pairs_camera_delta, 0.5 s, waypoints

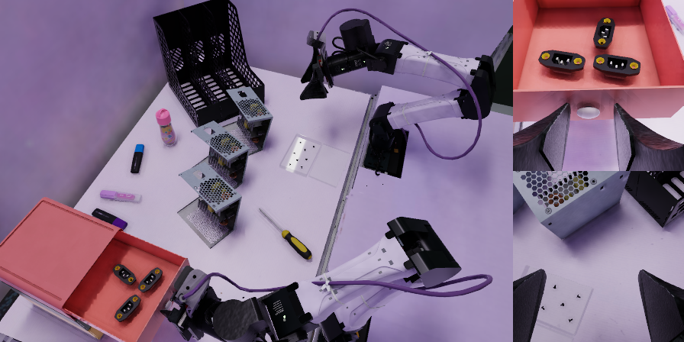R 137 -247 1133, -91 21 35, 11 -70 70, 82. L -162 248 730, -89 -25 38, 43 -72 54, 38. Camera 942, 0 -60 -80

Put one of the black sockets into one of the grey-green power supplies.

R: position x=+0 y=+0 z=+0 | L: position x=+43 y=+0 z=-5 rotation rx=+4.4 ry=+6.9 rz=-6.1 grip=+1
